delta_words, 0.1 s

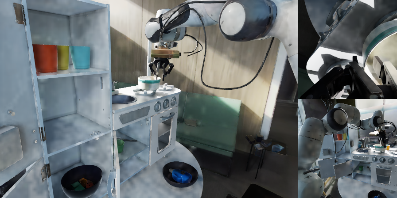R 68 145 963, 0 97 23, -100 0 1, 31. Camera 677, 1 26 96, 100 -4 0

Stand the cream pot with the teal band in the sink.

R away 1 tipright 1 close 31
